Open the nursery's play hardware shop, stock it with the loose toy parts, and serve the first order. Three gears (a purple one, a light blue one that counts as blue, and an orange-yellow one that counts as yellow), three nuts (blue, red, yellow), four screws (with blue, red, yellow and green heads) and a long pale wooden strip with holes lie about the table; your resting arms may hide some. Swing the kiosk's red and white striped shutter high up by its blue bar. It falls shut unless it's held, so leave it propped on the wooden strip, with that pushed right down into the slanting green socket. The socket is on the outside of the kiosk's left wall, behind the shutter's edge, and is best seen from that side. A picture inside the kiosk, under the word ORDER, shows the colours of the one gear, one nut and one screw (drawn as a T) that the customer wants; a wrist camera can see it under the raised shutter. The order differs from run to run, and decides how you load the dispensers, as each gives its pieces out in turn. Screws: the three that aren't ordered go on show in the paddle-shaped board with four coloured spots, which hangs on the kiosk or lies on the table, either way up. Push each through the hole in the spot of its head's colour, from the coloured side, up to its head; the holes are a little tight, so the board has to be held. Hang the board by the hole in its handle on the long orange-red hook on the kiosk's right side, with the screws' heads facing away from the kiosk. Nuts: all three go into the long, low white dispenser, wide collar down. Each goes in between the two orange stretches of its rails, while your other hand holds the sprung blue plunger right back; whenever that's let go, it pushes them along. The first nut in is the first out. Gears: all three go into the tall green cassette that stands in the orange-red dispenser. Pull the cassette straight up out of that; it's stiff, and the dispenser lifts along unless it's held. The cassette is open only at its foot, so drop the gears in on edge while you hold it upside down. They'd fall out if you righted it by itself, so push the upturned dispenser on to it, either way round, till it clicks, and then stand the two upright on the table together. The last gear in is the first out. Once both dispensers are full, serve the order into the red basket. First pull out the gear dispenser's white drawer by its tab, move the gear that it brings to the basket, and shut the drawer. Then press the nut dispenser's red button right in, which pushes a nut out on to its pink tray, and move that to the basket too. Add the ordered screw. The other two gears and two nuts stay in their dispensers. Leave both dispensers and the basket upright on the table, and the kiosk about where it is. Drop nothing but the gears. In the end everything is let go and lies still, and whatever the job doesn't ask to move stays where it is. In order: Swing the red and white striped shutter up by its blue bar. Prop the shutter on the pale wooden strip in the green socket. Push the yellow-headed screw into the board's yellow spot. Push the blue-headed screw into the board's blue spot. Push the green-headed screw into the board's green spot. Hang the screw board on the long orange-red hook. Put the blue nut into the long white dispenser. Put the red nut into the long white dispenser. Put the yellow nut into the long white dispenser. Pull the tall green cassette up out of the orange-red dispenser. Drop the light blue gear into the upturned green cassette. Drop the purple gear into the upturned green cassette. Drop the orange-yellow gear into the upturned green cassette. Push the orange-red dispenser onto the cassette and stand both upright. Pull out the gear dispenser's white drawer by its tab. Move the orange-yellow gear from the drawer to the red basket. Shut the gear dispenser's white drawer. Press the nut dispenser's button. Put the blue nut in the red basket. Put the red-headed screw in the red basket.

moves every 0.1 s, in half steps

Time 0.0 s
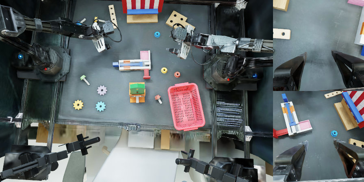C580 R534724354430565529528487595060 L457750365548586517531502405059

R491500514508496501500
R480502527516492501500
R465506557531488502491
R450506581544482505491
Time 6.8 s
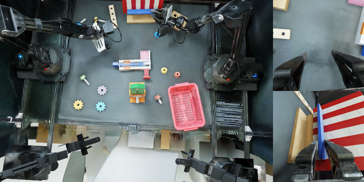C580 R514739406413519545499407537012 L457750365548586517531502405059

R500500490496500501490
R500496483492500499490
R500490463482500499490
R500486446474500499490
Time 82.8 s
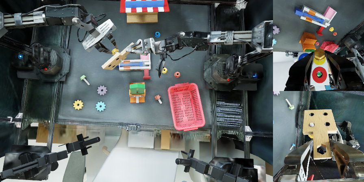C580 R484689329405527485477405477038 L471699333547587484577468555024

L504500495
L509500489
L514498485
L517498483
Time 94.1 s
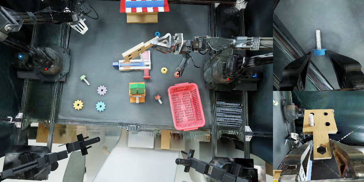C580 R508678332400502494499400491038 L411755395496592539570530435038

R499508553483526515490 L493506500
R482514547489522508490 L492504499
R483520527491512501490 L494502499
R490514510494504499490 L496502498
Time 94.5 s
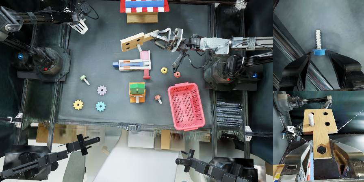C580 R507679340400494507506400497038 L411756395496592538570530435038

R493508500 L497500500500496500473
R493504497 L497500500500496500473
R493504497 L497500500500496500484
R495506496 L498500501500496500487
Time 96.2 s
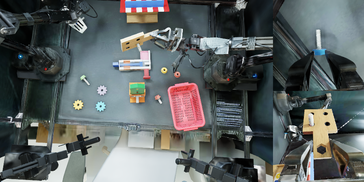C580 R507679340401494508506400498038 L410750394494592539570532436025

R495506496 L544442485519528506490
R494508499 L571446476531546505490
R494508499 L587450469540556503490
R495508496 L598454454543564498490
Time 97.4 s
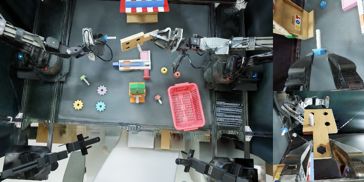C580 R507679340401494508506400498038 L456727360566555551501567425025

R495508496 L569458452507570503490
R495508496 L566436475512568496490
R495506496 L562418487516566491490
R495508496 L553400491525566484490
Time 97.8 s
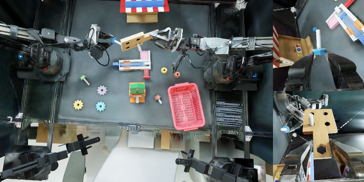C580 R507679340401494508506400498038 L467717355582552522470573439025

R495506496 L544390493530562476490
R495508496 L529382492535558470490
R494506499 L517378493540554466490
R494506499 L505384494539546465490
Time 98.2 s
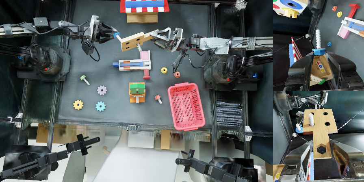C580 R507679340401494508506400498038 L472699353593536500466589471025

R495508496 L500394493538540467490
R495508496 L507418490530530473490
R495506496 L515442489522520479490
R494506499 L527470490509510489490
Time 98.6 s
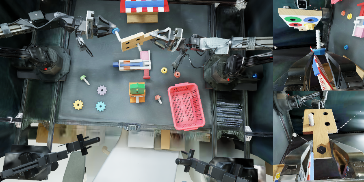C580 R507679340401494508506400498038 L473687352597523489476597494025

R495506496 L535486490501504494490
R495506496 L530494490
R494506499 L523494491
R494508499 L513490498
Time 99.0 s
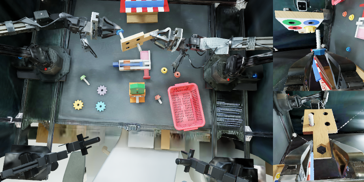C580 R507679340401494508506400498038 L477688351596523488476597495025

R495506496 L507490500
R495506496 L506488501
R495506496 L506488501
R494508499 L504488502
R493508497 L503488500
R495508496 L503488500
R496508498 L504490499
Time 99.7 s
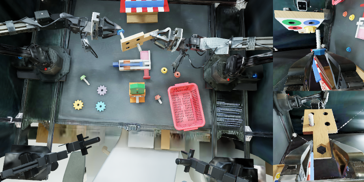C580 R507679340401494508506400498038 L478688351597523488476597495025

R496508498 L503488500
R494510499 L503492500
R494508499 L503492500
R495506496 L502492499
R495506496 L502494499
R496508498 L502492499
R495506496 L502494499
R496508498 L502492499
R494508499 L502494499
R495508496 L502492499
R495508496 L502492499
R496508498 L502494499
R494508499 L502492499
R495508496 L502494499
R495510496 L502494499
R496508498 L502494499
R496508498 L502494499
R495508496 L502492499
R494508499 L502494499
R496508498 L502494499
R494508499 L502494499
R495506496 L502494499
R494506499 L502492499
R494506499 L502494499
R494506499 L502492499
R495508496 L502494499
R495506496 L504488499499502498490
R496506498 L506484498499506498490
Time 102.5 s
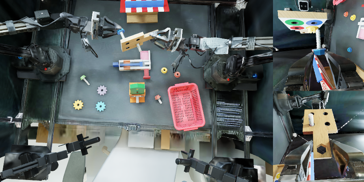C580 R507679340400494508506400498038 L478687350597522487477597495025

R496506498 L506484498499508498490
R496506498 L506484501499508498490
R496504498 L504488505
R496502498 L501492504
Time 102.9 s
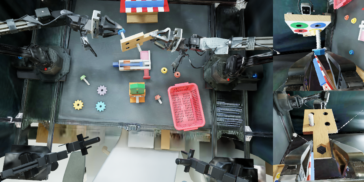C580 R507679340400494508506400498038 L479685349596522482477597496025

R496504498 L501496504
R496504498 L501496504
R496504498 L500498503
R496504498 L500498500
R498502497
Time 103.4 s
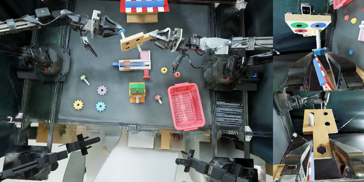C580 R507679340400494508506400498038 L479685349596522482477597496025

R496504498
R496504498
R496504498
R498502497
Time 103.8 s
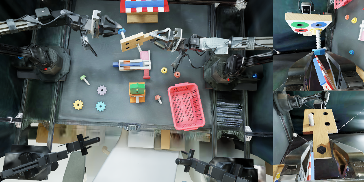C580 R507679340400494508506400498038 L479685350596522483477597495025

R496504498
R496504498
R496504498
R498502497
R498502497
R498502497
R498502497
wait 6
L499502498
hold
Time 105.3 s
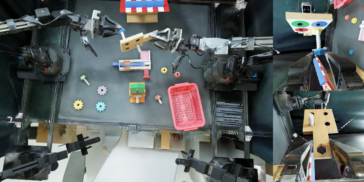C580 R507679340400494507506400498038 L479685350596521483477597495025

L499502496
L500504493
L500506490
L501504487500498500490
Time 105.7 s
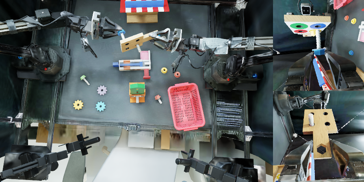C580 R507679340400494507506400498038 L479685348596522483477597495025

L501502487
L502500486
L505502486
L505500486
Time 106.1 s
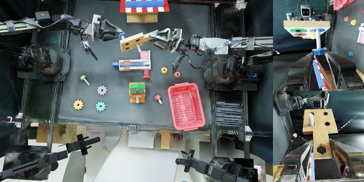C580 R507679340400494507506400498038 L479686346596522484477597495025

L505500486
L505500486
L505502489
L504502492
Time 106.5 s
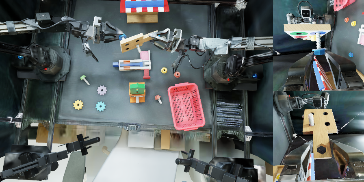C580 R507679340400494507506400498038 L480686344596521484478597495025

L502500496
L502500496
hold
L502500496
L502498496
L503498498
L504496499
L504496499
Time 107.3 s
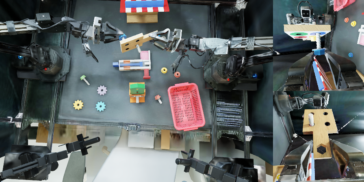C580 R506679340400494507506400498038 L480686344596522484477597495025

L504498499
L504498499
L503496498
L503496498
L504498499
L504498499
L504498499
L503496498
L504496499
L503494498
L503494498
L506494495
L507494493
L511494485
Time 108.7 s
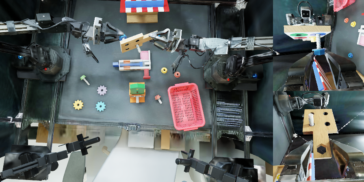C580 R506679340400494507505400498038 L481686343596522484477597495025

L514492482
L516492478
L515490477
L514492475
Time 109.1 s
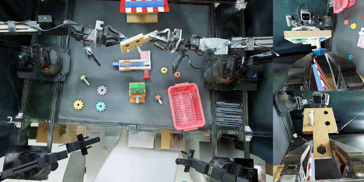C580 R506679340400494507505400498038 L482686340596522484477597495025

L514492472
L513492473
L512492476498500497490
L510494480
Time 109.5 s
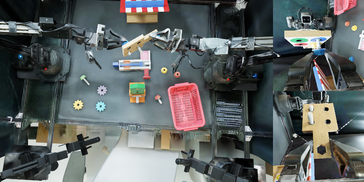C580 R507679340400494507506400498038 L484686336596521485478597495025

L510496483
R498504501 L507498485
R498504501 L506498488
R498504501 L506498491
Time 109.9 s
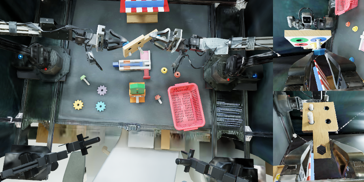C580 R507679339400494507506400498038 L484685336597521485478597495025

R498504501 L505498489
R498506501 L504498492
R498504504 L504498495
L504498495
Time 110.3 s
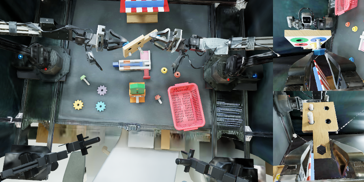C580 R507679339400494507506400498038 L484686335597521485478597495025

L504498495
L504498495
R500504503 L504498495
L500500497
L498502497
L498504497
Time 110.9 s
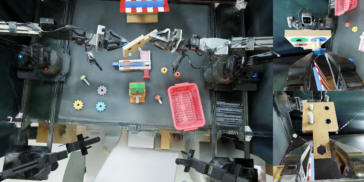C580 R507679339400494507506400498038 L484686335597521485478597495025

R500504503 L499506496
L499504496
hold
hold
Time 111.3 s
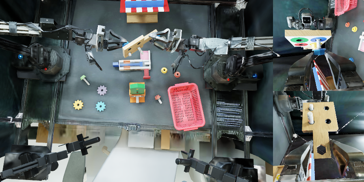C580 R506679339400494507506400498038 L484686335597521485478597494025

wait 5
L500498497501498502490
L502494496500494500490
L503494493500492500490
L504490492498490501490
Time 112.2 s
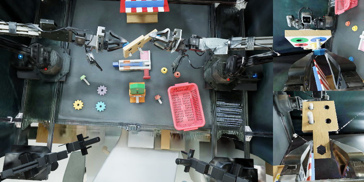C580 R506679340400494507506400498038 L484686335597521487478597495025

L501492492497490502490
L500492490496492501490
L502488489494494499490
L501486487494494495490
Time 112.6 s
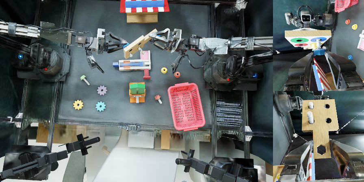C580 R506679340400494507506400498038 L484686334597522493477597495025

L502482486493494493490
L504476485491494491490
L502480489490492493490
L500480493491490494490
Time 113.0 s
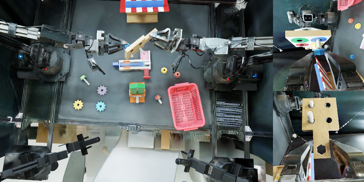C580 R507679340400493507507400498038 L484684333598519497480598495025

R500506500 L499488498492486496490
R499504498 L497496500493486500490
L499500498492488503490
L500506497494490505490
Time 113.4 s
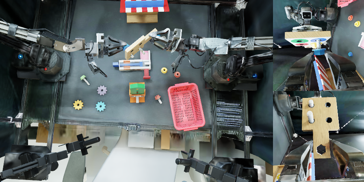C580 R506680340400495507505400498038 L484686332598521504479598494024

L507500490495494504490
L513496483
R500496497 L515492479
R500496497 L516492478
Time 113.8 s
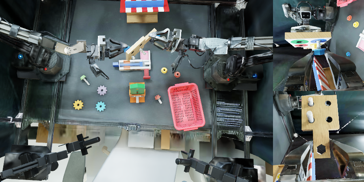C580 R506680340400495507505400498038 L485686331597522506478597492024

R499494498 L513492481
R500496497 L511490485
R499494498 L509490489
R499494498 L506490491
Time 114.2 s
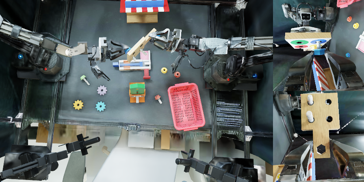C580 R506680340400495507505400498038 L486687329597522507478597491024

R500496497 L507490493
R499494498 L507490493
R499496498 L502490496
R499494498 L500490500
R499496498 L500490500
R499494498 L501492502
R499496498 L500492500
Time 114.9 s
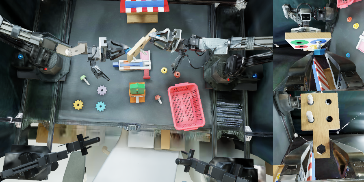C580 R506680340400495507505400498038 L486687329597522506478597491024

L501490502
L498494504
L495498506
L495498506
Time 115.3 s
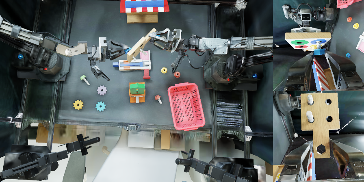C580 R506680340400495507505400498038 L486687329597522506478597492024

L496496505
R500494497 L498496504
R500494497 L498496504
L498496504
R500496497 L498496504
R502494499 L496498505
R500496497 L496496505
L496496505
R502494499 L498496504
R500496497 L498496504
R502494499 L498496504
R502494499 L498496504
R502494499 L500494503497496500490
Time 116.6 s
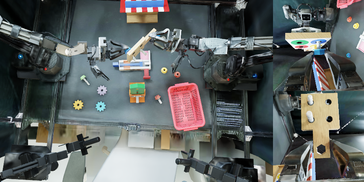C580 R506680340400495507505400498038 L486687329597522506478597492024

R500496500 L500492500499492498490
R500496497 L502490496498486497490
R500496497 L505488494498480497490
R500496497 L509490491499478498490
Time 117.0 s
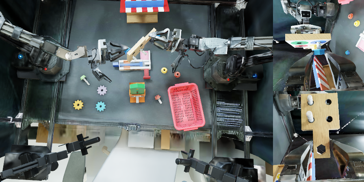C580 R506680340400495507505400497038 L485687329596522515479597490024

R500496497 L509492489498478501490
R500496497 L512492486497484500490
R500496497 L515492484497490500490
L520492483
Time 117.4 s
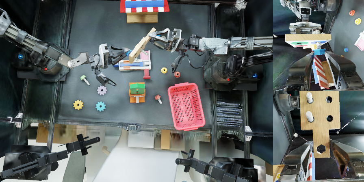C580 R506680340400495507505400497038 L487687326594523524479597488024

L521492485
R500496500 L517492485
L515492489
R500496497 L511490492
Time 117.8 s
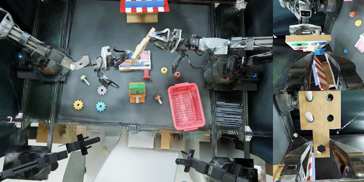C580 R506680340400495507505400497038 L489687325594523525479597488024

L509492496
L505492496
R500496500 L505492496
R500496500 L502494499
L500492503
R500496497 L498492504
R500496497 L495492506
R500496497 L496492505
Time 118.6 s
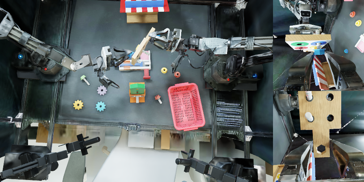C580 R506680340400495508505400498038 L489687325594523525480597488024

L498494504
L498494501
L500492503
L496496505
L493500507
L495500506
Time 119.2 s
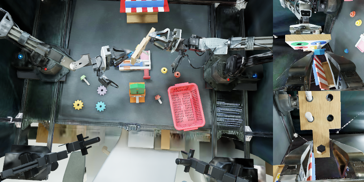C580 R506680340400495507505400498038 L488687325594523525480597488024

L496498505
hold
L498498504
hold
hold
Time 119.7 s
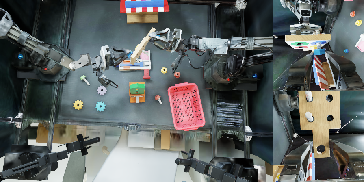C580 R506680340400495507505400498038 L488687325594522524480597488024

hold
hold
hold
hold
L502500499500496500490
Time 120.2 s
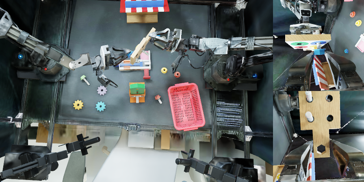C580 R506680340400495507505400498038 L488687325594522524480597488024

L503498498500494500490
L505496494500488500490
L507494490503484500490
L509492489503482500490
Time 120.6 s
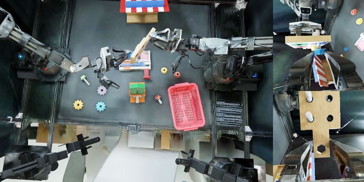C580 R507680340400495507505400498038 L488687325592523531481597487024

L511492487502482499490
L514494485500488500490
L518494484500492500490
L520494483
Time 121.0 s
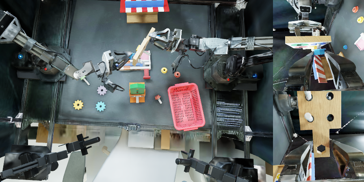C580 R507680340400495507505400498038 L490687323590523538481597486024

L523494484
L519494486
L516496488
L510494490
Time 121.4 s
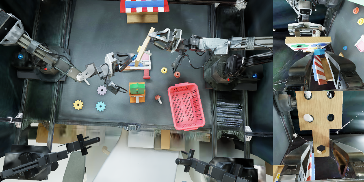C580 R506680340400495507505400498038 L492687322589523538481597486024

L507494493
L505492494
L505494494
L500494497
L499494498
L496492501
L492492503
L491492501
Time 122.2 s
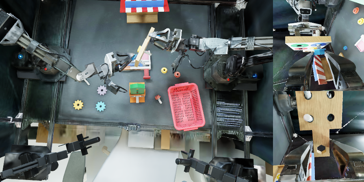C580 R507679340400494507505400498038 L491687322589523538481597486024

L496492501
L497494500
L499494498
L495494504
L493498507
